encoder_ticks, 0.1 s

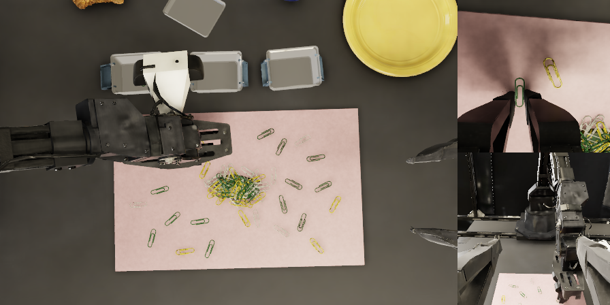R joints 1 -54 67 -2 -17 0, -3 -181 323, -2 100 8, 100 1 2, 62. L joints 8 21 19 0 51 -86, 60 80 14, -1 1 -100, 9 -100 -1, 7. Camera 3 -3 862, 7 2 -100, 0 -100 -2
2058,1435,2815,2027,1860,2052,62,2141,2286,2260,2049,2633,1069,7

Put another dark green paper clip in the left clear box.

2058,1435,2815,2027,1860,2052,62,2155,2251,2258,2051,2677,1132,3
